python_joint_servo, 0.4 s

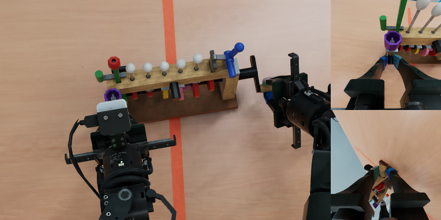R joints 9 4 18 62 72 -21 -41, 339 -172 55, 63 34 -69, -71 -10 -70, 13. L joints 13 -5 28 89 -9 35 15, 286 88 96, 82 10 -56, 12 -99 0, 12. Camera 40 25 918, 30 -2 -95, -6 -100 0
right.servo_j([0.156, 0.069, 0.312, 1.084, 1.264, -0.370, -0.724])
right.gripper.move(0.013)
left.servo_j([0.223, -0.090, 0.489, 1.549, -0.150, 0.607, 0.258])
left.gripper.move(0.012)

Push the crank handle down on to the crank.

right.servo_j([0.160, 0.071, 0.296, 1.230, 1.250, -0.512, -0.767])
right.gripper.move(0.000)
left.gripper.move(0.000)
